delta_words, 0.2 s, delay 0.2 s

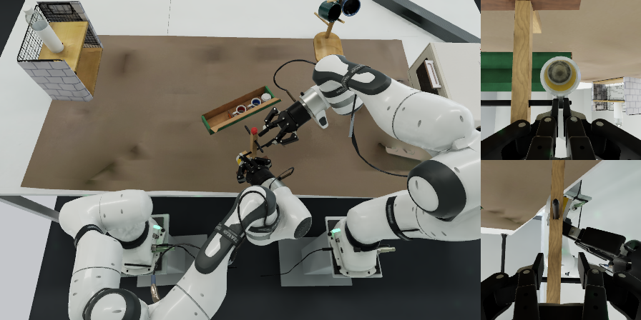R 83 874 462, -78 42 -46, 50 0 -87, 42. L 13 930 413, -45 44 78, -87 0 -50, 8. Camera 1079, 0 92 40, 100 0 0

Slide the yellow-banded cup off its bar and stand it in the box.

R left 8 down 3 near 2 tipaway 0 open 1 L right 1 up 2 near 1 tipaway 0 close 8
